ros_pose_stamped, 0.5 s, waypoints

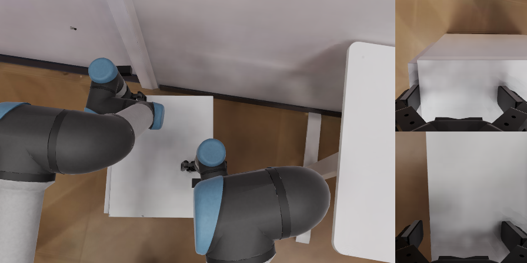R 484 76 -276, -5 6 -100, -16 99 6, 85. L 666 377 -276, -4 -7 -100, 17 -98 7, 85. Camera 320 69 989, 23 4 -97, 16 -99 0
right_pose: {position: {x: 0.4840, y: 0.0764, z: -0.2756}, orientation: {x: 0.079, y: -0.996, z: -0.030, w: 0.021}}
right_gripper: {position: 0.0848}
left_pose: {position: {x: 0.6662, y: 0.3771, z: -0.2759}, orientation: {x: 0.996, y: 0.083, z: -0.023, w: 0.036}}
left_gripper: {position: 0.0850}

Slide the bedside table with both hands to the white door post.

right_pose: {position: {x: 0.4833, y: 0.0827, z: -0.2776}, orientation: {x: 0.078, y: -0.996, z: -0.036, w: 0.019}}
right_gripper: {position: 0.0846}
left_pose: {position: {x: 0.6661, y: 0.3784, z: -0.2767}, orientation: {x: 0.996, y: 0.079, z: -0.021, w: 0.040}}
